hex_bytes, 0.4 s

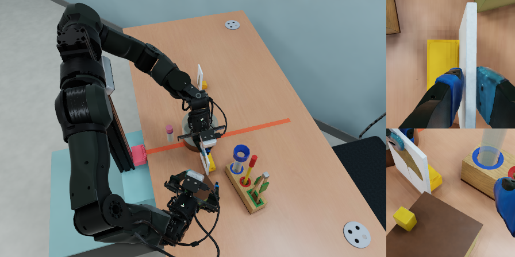R 28 750 338, 42 34 84, 89 0 -45, 80. L 42 818 467, 15 86 -49, -96 1 -27, 5. Camera 922, 0 82 57, 100 0 0

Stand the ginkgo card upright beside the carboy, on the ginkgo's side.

8008008008008008002007CB80A8548048007FCFFF
